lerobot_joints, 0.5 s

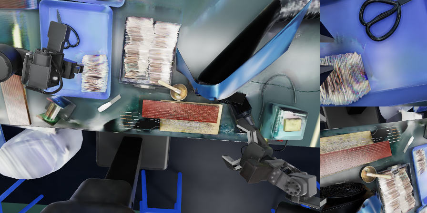R joints 96 -53 -80 -131 -31 6 64, 210 -395 233, 15 52 -84, 96 -26 0, 104. L joints -76 43 -96 -94 145 47 65, 396 152 83, 1 1 -100, -23 -97 -1, 37. Camera 447 -154 797, -25 -2 -97, 7 -100 1
{"right_j1.pos": 96.3, "right_j2.pos": -53.2, "right_j3.pos": -80.2, "right_j4.pos": -130.7, "right_j5.pos": -30.8, "right_j6.pos": 5.6, "right_j7.pos": 63.8, "right_grip.pos": 97, "left_j1.pos": -76.0, "left_j2.pos": 43.2, "left_j3.pos": -95.8, "left_j4.pos": -93.5, "left_j5.pos": 144.9, "left_j6.pos": 46.9, "left_j7.pos": 65.2, "left_grip.pos": 35}

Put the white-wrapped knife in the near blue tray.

{"right_j1.pos": 96.3, "right_j2.pos": -53.2, "right_j3.pos": -80.2, "right_j4.pos": -130.7, "right_j5.pos": -30.8, "right_j6.pos": 5.6, "right_j7.pos": 63.8, "right_grip.pos": 98, "left_j1.pos": -73.2, "left_j2.pos": 42.9, "left_j3.pos": -95.1, "left_j4.pos": -102.9, "left_j5.pos": 140.3, "left_j6.pos": 51.0, "left_j7.pos": 66.3, "left_grip.pos": 36}
